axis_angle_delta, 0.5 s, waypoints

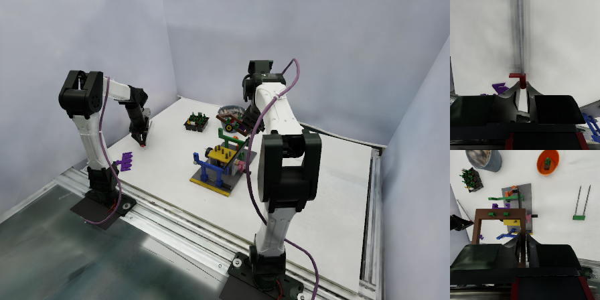R 323 -112 246, 56 22 -80, -6 -95 -31, 11. L 291 409 36, 16 11 -98, 53 -85 -1, 14. Camera -290 -340 692, 68 37 -63, 47 -88 -1

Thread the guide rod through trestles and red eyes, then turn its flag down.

right position: -0.1 0.0 0.0; rotation: -0.61 -0.70 -0.37 0.4; gripper: 0.0
left position: -1.7 -5.4 7.0; rotation: 0.41 -0.86 -0.29 3.4; gripper: 0.0
